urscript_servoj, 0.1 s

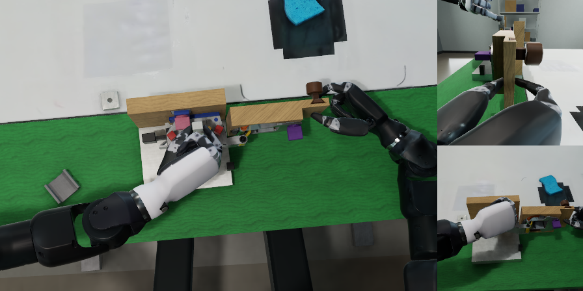R joints -33 -26 9 41 28 -8 42, 514 -166 86, -6 100 0, 100 6 1, 13, tips 6 99 171, 8 132 184, -6 94 121, -25 98 124, -43 98 120. L joints -72 50 -83 -25 89 8 -14, 469 47 182, 87 -2 -49, -1 -100 2, 16, tips 5 118 162, 5 160 167, 14 113 108, 34 116 106, 51 119 104. Camera 306 23 1218, 13 -1 -99, -5 -100 0
servoj([-0.5747, -0.4594, 0.1537, 0.7102, 0.4843, -0.1432, 0.7315]) # right
rq_move(219) # right
set_thumb([0.006, 0.099, 0.171]) # right
set_index([0.008, 0.132, 0.184]) # right
set_middle([-0.006, 0.094, 0.121]) # right
set_ring([-0.025, 0.098, 0.124]) # right
set_little([-0.043, 0.098, 0.120]) # right
servoj([-1.2491, 0.8687, -1.4547, -0.4434, 1.5533, 0.1337, -0.2525]) # left
rq_move(210) # left
set_thumb([0.005, 0.118, 0.162]) # left
set_index([0.005, 0.160, 0.167]) # left
set_middle([0.014, 0.113, 0.108]) # left
set_ring([0.034, 0.116, 0.106]) # left
set_little([0.051, 0.119, 0.104]) # left

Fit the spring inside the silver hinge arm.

rq_move(255) # right
set_index([0.009, 0.132, 0.184]) # right
servoj([-1.2325, 0.8677, -1.4573, -0.4338, 1.5628, 0.1397, -0.2334]) # left
rq_move(255) # left
